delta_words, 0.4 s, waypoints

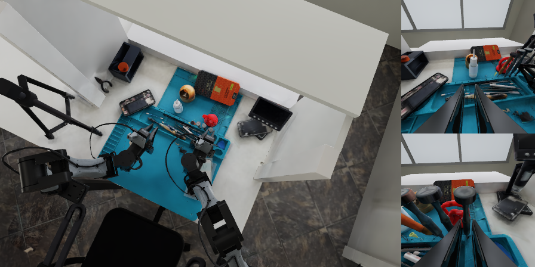R 44 1031 211, 41 18 89, 90 2 -43, 20. L -181 994 220, 53 20 83, 84 -1 -54, 20. Camera 1098, 0 98 20, 100 0 0

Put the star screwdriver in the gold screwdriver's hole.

R down 3 away 2 tipaway 0 close 1 L right 0 tipaway 0 close 1
